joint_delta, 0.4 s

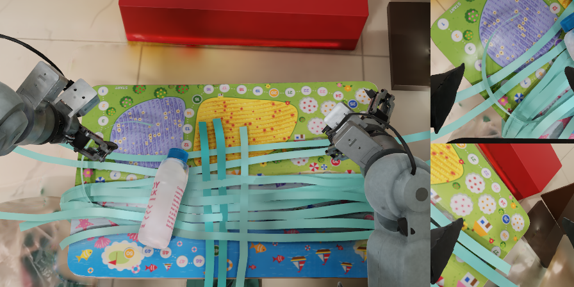R joints -37 84 26 100 -68 -38 -66, 650 -200 119, 74 6 -67, 56 -60 57, 92. L joints 121 44 -64 -84 -95 28 21, 597 255 127, 32 -31 -89, -69 -73 1, 92. Camera 155 39 1108, 39 1 -92, 2 -100 0

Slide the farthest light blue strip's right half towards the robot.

R488500506525502499501501 L475503523490493488503501
